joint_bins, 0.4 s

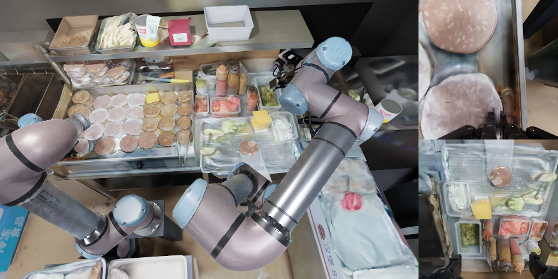R joints 46 -126 110 -95 -70 -42, 376 -336 420, 48 1 -88, -2 100 -1, 88. L joints 126 -70 114 -133 -90 -49, 352 695 24, 0 -1 -100, -100 8 0, 9. Camera -175 -19 1025, 49 -2 -87, -6 -100 -2

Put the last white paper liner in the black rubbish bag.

128 128 128 128 128 128 255 135 101 126 157 128 145 0
